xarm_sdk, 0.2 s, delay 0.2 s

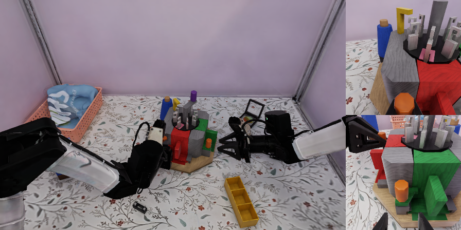R 348 -141 102, 26 91 -32, 96 -27 0, 35. L 346 53 114, 93 -27 -25, -28 -96 0, 18. Camera -171 12 679, 76 2 -65, 2 -100 0
right.set_servo_cartesian([348.2, -141.4, 102.2, -179.6, -71.5, 73.9])
right.set_gripper_position(315)
left.set_servo_cartesian([346.2, 53.3, 113.6, 179.0, -75.5, -15.4])
left.set_gripper_position(160)

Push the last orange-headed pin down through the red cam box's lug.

right.set_servo_cartesian([347.9, -141.5, 101.9, -179.6, -71.5, 73.8])
right.set_gripper_position(319)
left.set_servo_cartesian([345.5, 51.7, 97.8, 175.8, -75.3, -12.4])
left.set_gripper_position(130)
